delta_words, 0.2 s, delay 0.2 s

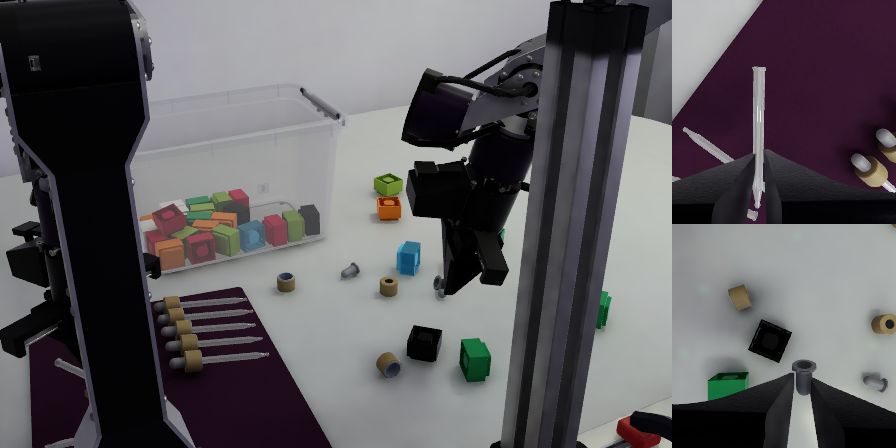R 122 441 728, -22 96 17, -10 -20 97, 10. L -220 467 603, 0 100 -3, 54 3 84, 5. Camera 518, 0 46 89, 100 0 0

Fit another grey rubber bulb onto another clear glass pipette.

R left 62 near 7 tipaway 10 ccw 15 tipleft 4 close 10 L right 12 up 10 away 6 cw 26 tipright 5 close 5
